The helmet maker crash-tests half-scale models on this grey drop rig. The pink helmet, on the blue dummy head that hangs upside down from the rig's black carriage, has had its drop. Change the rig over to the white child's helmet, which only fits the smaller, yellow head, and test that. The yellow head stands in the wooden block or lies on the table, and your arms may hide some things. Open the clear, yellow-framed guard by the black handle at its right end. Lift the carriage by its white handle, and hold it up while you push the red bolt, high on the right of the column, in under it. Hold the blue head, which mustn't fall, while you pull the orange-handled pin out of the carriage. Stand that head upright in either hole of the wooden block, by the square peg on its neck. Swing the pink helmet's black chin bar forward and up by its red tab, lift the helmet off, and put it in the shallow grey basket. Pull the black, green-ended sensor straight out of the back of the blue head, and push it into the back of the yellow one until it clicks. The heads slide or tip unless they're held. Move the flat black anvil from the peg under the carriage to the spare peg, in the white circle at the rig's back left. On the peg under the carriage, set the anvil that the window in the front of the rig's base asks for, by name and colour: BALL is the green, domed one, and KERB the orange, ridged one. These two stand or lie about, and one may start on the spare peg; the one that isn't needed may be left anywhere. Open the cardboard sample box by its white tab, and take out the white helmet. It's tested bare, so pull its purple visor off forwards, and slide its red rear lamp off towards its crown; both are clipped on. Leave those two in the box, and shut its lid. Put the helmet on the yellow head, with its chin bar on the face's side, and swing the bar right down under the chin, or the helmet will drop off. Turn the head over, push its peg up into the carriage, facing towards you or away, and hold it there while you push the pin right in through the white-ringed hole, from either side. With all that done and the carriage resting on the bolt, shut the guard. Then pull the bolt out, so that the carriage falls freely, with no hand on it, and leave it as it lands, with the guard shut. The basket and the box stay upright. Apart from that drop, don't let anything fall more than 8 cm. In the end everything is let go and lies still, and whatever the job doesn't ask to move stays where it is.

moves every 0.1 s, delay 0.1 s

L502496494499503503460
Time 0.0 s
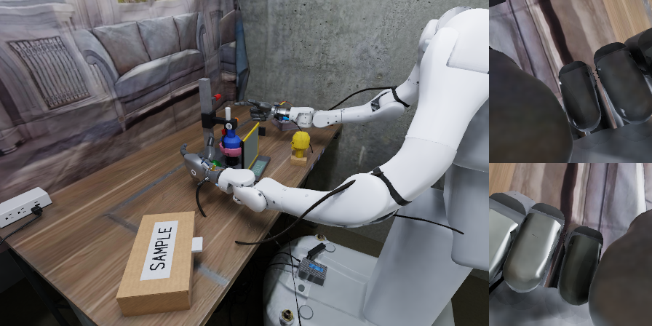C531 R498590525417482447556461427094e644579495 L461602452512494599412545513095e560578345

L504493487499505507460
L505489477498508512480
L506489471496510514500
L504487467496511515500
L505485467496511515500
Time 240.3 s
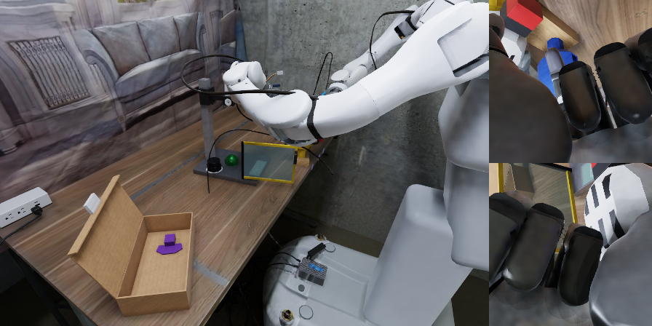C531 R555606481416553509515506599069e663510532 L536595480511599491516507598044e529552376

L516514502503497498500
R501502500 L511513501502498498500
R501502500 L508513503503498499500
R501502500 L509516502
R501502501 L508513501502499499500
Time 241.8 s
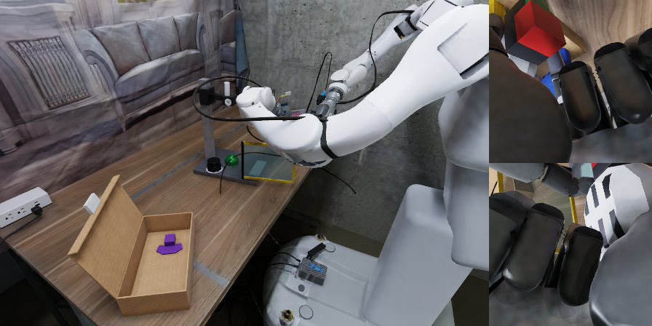C531 R555606481416553509514506599069e662510532 L544609481514599497512501599044e535561372

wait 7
R501504500 L500501501500500500495
R501507500 L500501501500500500495
R502508500 L499501501500500500494
R504508500 L499500500500500500494
R506508500 L499500500499500500494
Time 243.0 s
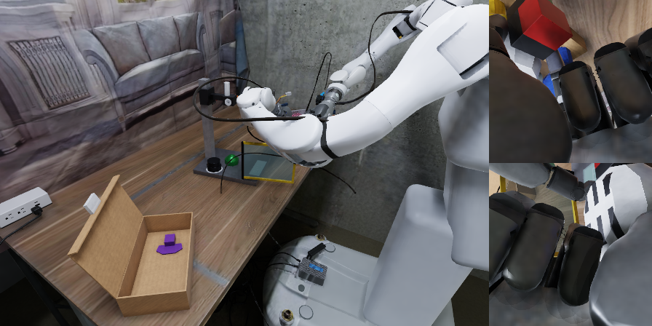C531 R553606482415551509514506599069e661510533 L544610481514599497512501599036e536561372

R506508499 L499500500500499500494
R506508499 L499499500500499500494
R507508499 L499499501500500500494
R507508499 L499499501500500499494
R507508499 L499498502500500499494
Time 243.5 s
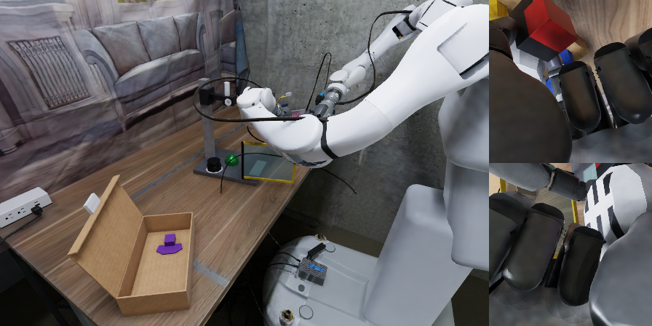C531 R553606482415551510515506599069e661510533 L544610481514599497512502599027e536561372

R507508499 L499498502500499500495
R507508499 L499498501500499500495
R507508499 L499498501501500500507
R507508499 L499498501
R507508499 L499498501
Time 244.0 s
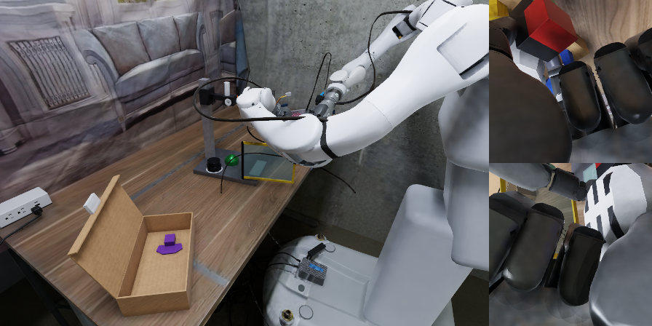C531 R553606482415551510515506599069e661510533 L544610481514599497512502599027e536561372

R507508499 L499498501
R507508499 L499498501
R507508499 L499498501
R507508499 L499498501
R507508499 L499499501
R507508499
R507508499
R507508499
R507508499
R507508499
R507508499
R507508499 L500496501
R507508499 L500493501
R507508499 L500488501
R507508499 L499484501
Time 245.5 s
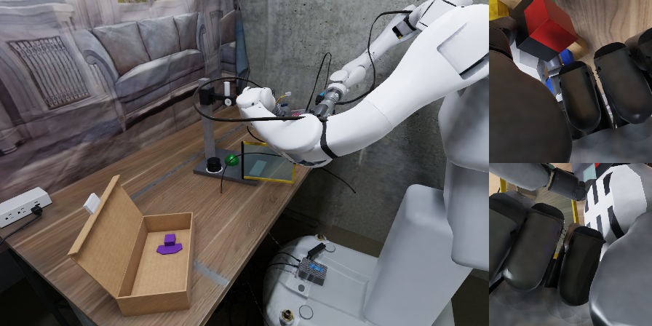C531 R553606482415551510515506599069e661510533 L544609481515599496512502599027e535561372

R507508499 L500483501
R507508499 L500485501
R507508499 L501489501
R507504499 L500489498
R507501499 L501488497
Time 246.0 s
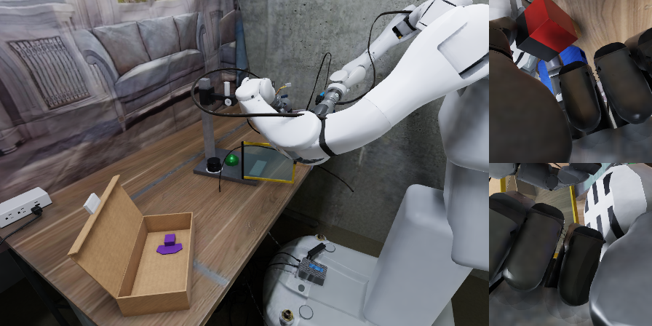C531 R553606482415552509514506599069e661510533 L544601482515599498512500599027e534560372

R506501499 L500492498
R503501499 L500499498
R502502499 L500504497
R502502499 L500504497
R502501499 L500504497
R502501499 L501504497
R502502499 L501504497
R502502499 L501504497
R502501499 L501503497
R502501499 L501503497
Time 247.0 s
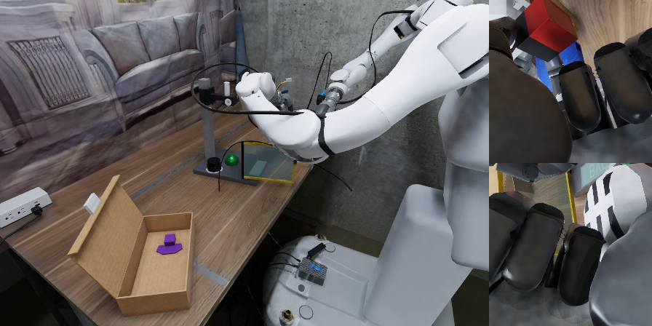C531 R554606482416553509515505599069e662510532 L544598482515599498512500599027e534559372

R502501499 L501502498
R502502499 L501502499
R502502499 L501502499
R502501499 L501502499
R502501499 L501502499
R502501499 L501502499
R501501499 L501502499
R501501499
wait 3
R501501499500500500527 L496486497499498500500
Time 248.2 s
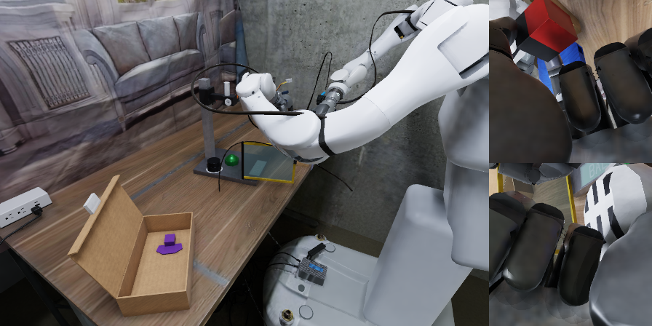C531 R554606482416553510515505599069e662510532 L544599481514599497512501599027e533559370

R501501500500500500527 L492472493499496500500
R500500500500500500514 L483470487500493501500
R499498500 L477477480499490502500
R499498500 L475483475498489502500
R498497499 L485488484499493501500
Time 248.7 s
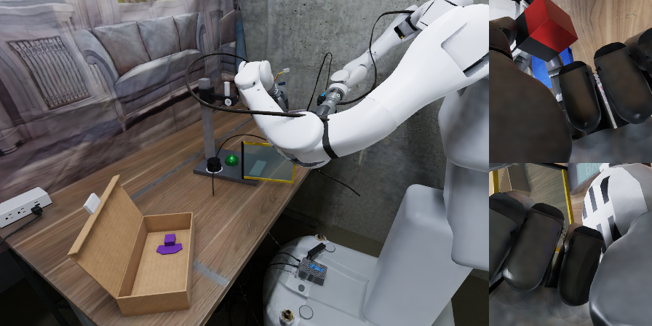C531 R555607482416554510515505599090e662510532 L536589473514599495499505600027e532557362

R497497500 L485489483500492501500
R497497500 L482489477499490501500
R497497500 L475488472498488501500
R497497500 L484491482499492501500
R497497500 L484494481500491501500e502492474
